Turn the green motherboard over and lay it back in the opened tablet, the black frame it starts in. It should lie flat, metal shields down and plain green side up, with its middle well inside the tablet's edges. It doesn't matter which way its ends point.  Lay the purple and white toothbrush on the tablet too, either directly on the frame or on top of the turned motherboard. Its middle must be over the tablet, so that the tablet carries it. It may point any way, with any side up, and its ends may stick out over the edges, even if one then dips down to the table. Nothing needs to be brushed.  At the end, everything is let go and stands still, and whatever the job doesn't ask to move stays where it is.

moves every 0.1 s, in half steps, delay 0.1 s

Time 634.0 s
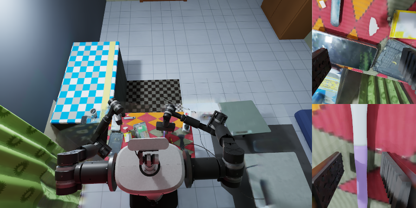C560 R518851384499600500599501490038e602788366 L428823397500600500530500405069e392807344

R500504500499498498500
R500506500
R497504500
R500504500
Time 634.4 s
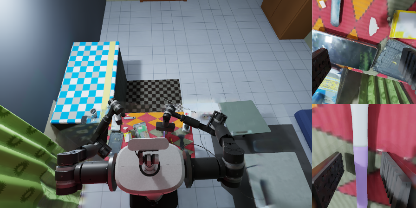C560 R518852384500600500600500491038e602789366 L428823397500600500530500405069e392807344

R499504498501498502500
R499504498
R500504500
hold
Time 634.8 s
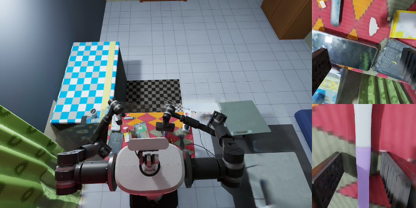C560 R517853384499600500600501491038e602789366 L428823397500600500530500405069e392807344

hold
hold
R502500499500500500463
R502500499499500498463
R500500500499500498480
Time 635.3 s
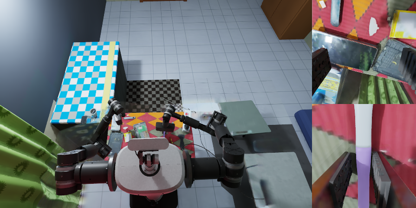C560 R517853384499600500600501491016e602789366 L428823397500600500530500405069e392807344

R498500501500500500489
R500500500500500500489
R500500500500500500489
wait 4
R494490499
R489478499
R488480501
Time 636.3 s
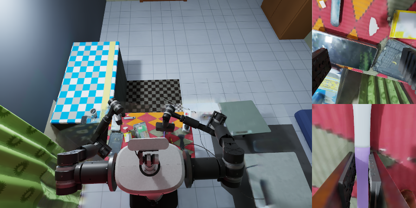C560 R517853384500600500600500492012e601789366 L428823397500600500530500405069e392807344

R486482501
R483480501
R481480502
R477486500500496500490
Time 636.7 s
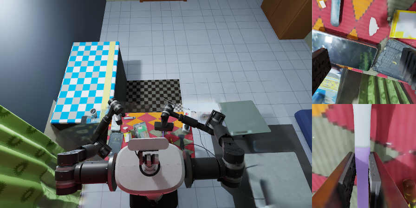C560 R514849383500600500600500492012e598788368 L428823397500600500530500405069e392807344

R472492499500494500490
R470492501501494502490
R472492499
R482496499500498500490
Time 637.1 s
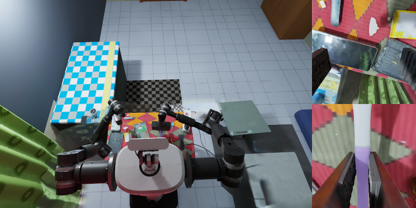C560 R509847383499600500600501495012e593786369 L428823397500600500530500405069e392807344

R479498499500496500490
R473498501500494500490
R470498501500494500490
R469498499500494500490
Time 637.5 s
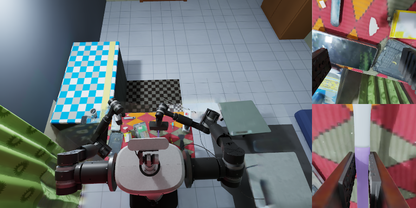C560 R504846384500600500600500498012e588786369 L428823397500600500530500405069e392807344

R473498498500494500490
R473498498500494500490
R472500499500494500490
R469498499500494500490
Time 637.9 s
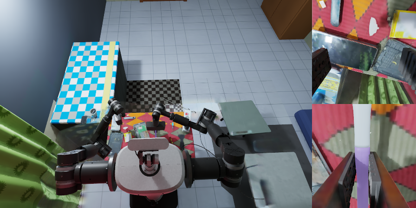C560 R498846383500600500600500503012e583785369 L428823397500600500530500405069e392807344

R469498499500494500490
R472498499
R473498498500496500490
R470500498500494500490
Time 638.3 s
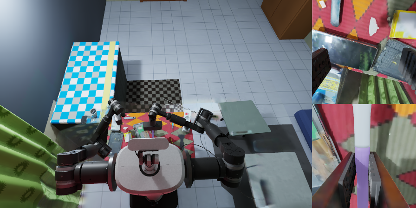C560 R493846383500600500600500507012e577784369 L428823397500600500530500405069e392807344

R469498499501494502490
R472498499500494500490
R474498500500494500490
R472498499498494501490
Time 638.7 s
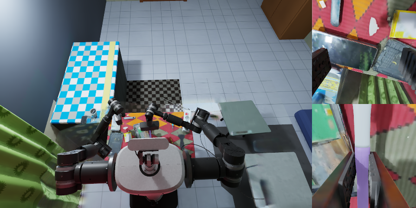C560 R487846383500600500599500511012e571782369 L428823397500600500530500405069e392807344

R473500498500494500490
R476500498
R478498497500496500490
R479498499
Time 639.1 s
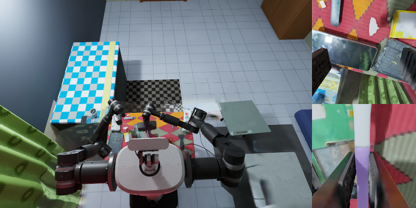C560 R482846383500600500599500515012e566781368 L428823397500600500530500405069e392807344

R482498499500496500490
R487500500
R488502501
R489504499500498500490
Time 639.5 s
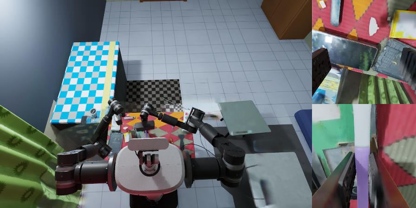C560 R478846383500600500599500517012e563780368 L428823397500600500530500405069e392807344

R489506499
R490506500
R492504499
R492502499500498500490
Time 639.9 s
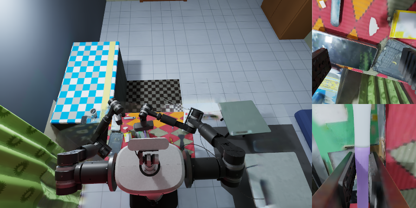C560 R477847383500600500598500518012e561779367 L428823397500600500530500405069e392807344

R492504499
R494504499
R494502499
R496502501
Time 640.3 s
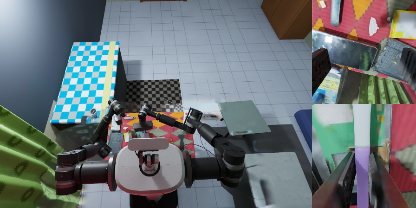C560 R475848383500600500598500519012e559779367 L428823397500600500530500405069e392807344

R497504500
R497504500
R497504500
R497504500
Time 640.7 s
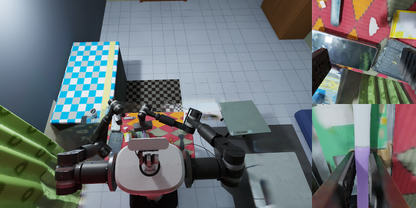C560 R474848384500600500598500519012e559779366 L428823397500600500530500405069e392807344

R499504498
R499504498
R497504500
R497504500
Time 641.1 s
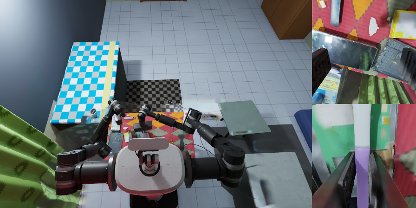C560 R474849384500600500598500519012e558779366 L428823397500600500530500405069e392807344

R497504500
R497504500
hold
hold
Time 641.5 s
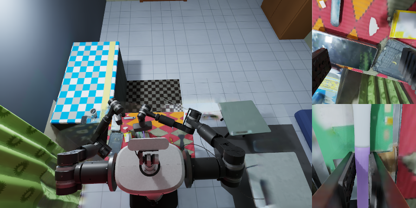C560 R474850384500600500598500519012e558779366 L428823397500600500530500405069e392807344

hold
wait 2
R500500500500500500523
R500500500498500501523
R500500500500500500513
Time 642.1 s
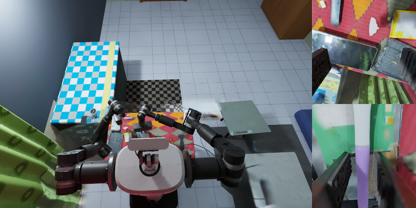C560 R474850384500600500598500519028e558779366 L428823397500600500530500405069e392807344

hold
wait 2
R501488502
R500476503
R498472504
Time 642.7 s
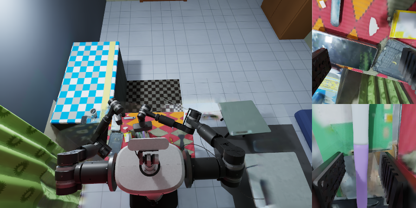C560 R474850383501600500598499519034e558779366 L428823397500600500530500405069e392807344

R498472504
R498472504
R499472506
R499472506
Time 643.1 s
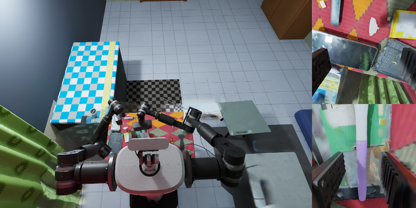C560 R474844384501600500598499519034e558777367 L428823397500600500530500405069e392807344

R500476503
R498488501
hold
hold
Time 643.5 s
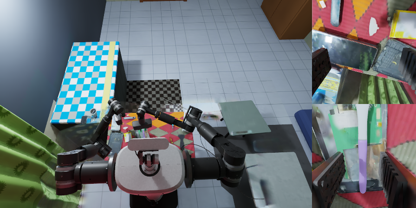C560 R474840384501600500598500519034e558775368 L428823397500600500530500405069e392807344

hold
hold
hold
hold
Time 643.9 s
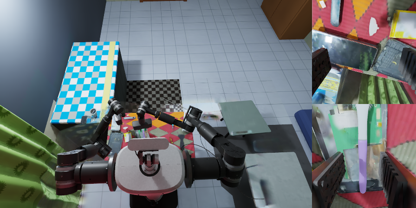C560 R474840384501600500598500519034e558775368 L428823397500600500530500405069e392807344

hold
hold
hold
hold
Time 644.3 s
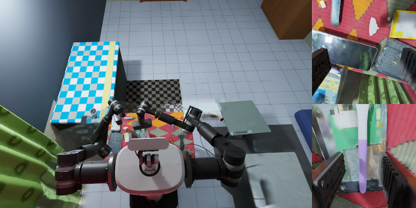C560 R474840384501600500598500519034e558775368 L428823397500600500530500405069e392807344

hold
hold
hold
hold
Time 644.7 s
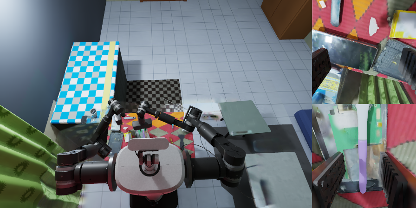C560 R474840384501600500598500519034e558775368 L428823397500600500530500405069e392807344

done
